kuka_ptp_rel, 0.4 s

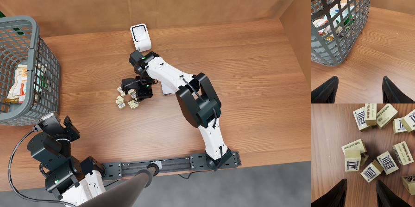R joints 35 127 99 -62 -24 -57, 315 49 61, -20 34 -92, 98 7 -19, 34. L joints 32 17 25 -39 8 4, 190 336 193, 80 32 -50, 37 -93 0, 52. Camera 20 -10 824, 32 -2 -95, -9 -100 -1

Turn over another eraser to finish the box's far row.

R: PTP_REL {A1 0.23, A2 0.11, A3 -1.66, A4 3.20, A5 -4.95, A6 2.04}
R: GRIP(35.5)
L: GRIP(52.6)
